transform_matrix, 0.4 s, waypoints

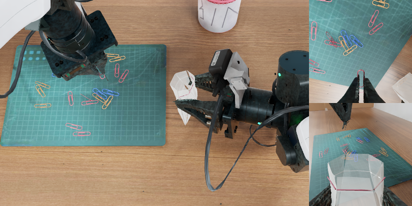R 368 -15 70, 32 93 -19, 94 -33 -3, 48. L 390 134 110, 12 -19 -98, 46 -86 22, 7. Camera -22 7 715, 50 5 -87, 4 -100 -3
right matrix: 0.085 0.944 0.318 0.368 0.169 -0.328 0.929 -0.015 0.982 -0.025 -0.187 0.070; gripper: 0.048
left matrix: 0.881 0.459 0.116 0.390 0.474 -0.860 -0.189 0.134 0.014 0.221 -0.975 0.110; gripper: 0.007

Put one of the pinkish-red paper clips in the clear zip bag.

right matrix: 0.087 0.944 0.318 0.368 0.170 -0.328 0.929 -0.015 0.982 -0.027 -0.189 0.069; gripper: 0.043
left matrix: 0.995 -0.064 0.076 0.385 -0.033 -0.935 -0.354 0.059 0.094 0.349 -0.932 0.152; gripper: 0.003
